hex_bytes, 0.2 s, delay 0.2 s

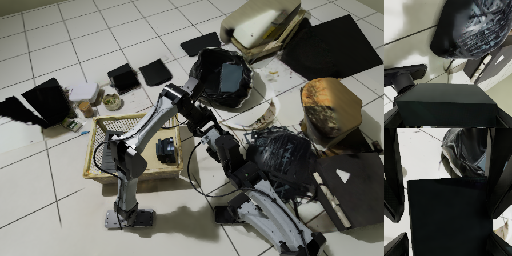R 89 721 423, -14 47 87, 72 -56 41, 61. L 64 706 445, 65 73 -19, 73 -54 43, 62. Camera 972, -2 84 55, 100 2 0

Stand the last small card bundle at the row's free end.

8058018008008008008238007FF7F780580B7FC8B8
